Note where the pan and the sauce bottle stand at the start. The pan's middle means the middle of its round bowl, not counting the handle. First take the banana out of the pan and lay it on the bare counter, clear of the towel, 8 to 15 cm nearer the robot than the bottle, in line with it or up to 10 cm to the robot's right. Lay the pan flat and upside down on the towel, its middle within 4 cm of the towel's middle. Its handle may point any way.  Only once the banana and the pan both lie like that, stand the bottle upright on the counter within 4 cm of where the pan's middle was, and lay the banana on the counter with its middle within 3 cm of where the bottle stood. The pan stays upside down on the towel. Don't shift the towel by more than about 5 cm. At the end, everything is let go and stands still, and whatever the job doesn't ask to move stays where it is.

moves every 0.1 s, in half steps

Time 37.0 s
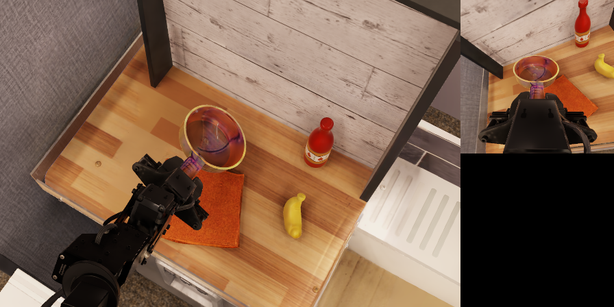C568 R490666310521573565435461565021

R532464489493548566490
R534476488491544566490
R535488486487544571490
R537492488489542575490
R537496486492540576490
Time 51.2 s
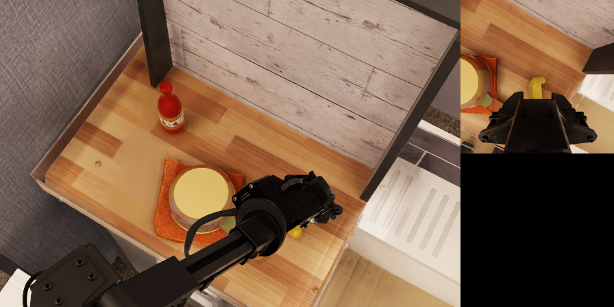C568 R524681303507597524400507504038

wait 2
R498526506492496506500
R494552510485494513500
R495558512488494511500
R497548512496496504500
R494524510
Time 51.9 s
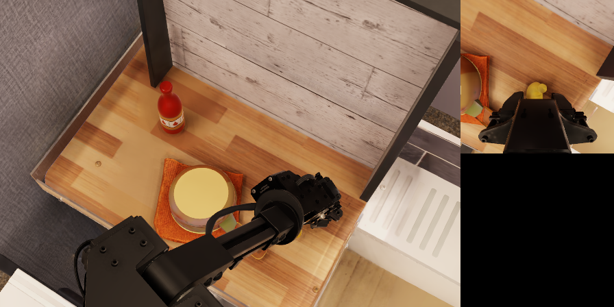C568 R524691304500598518400499502038

R494508508
R498500508
R496500508
R496500508
R496500506
R498500506
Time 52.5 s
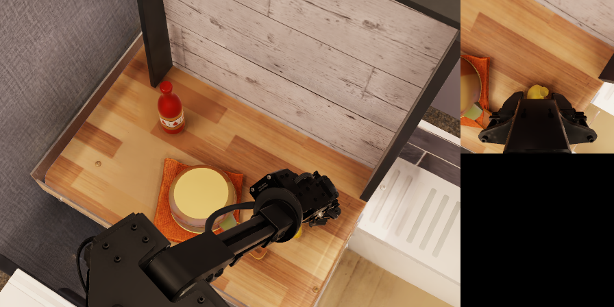C568 R524691304500598518400500501038

hold
hold
hold
hold
R500500500500500500462
R500500500500500500462
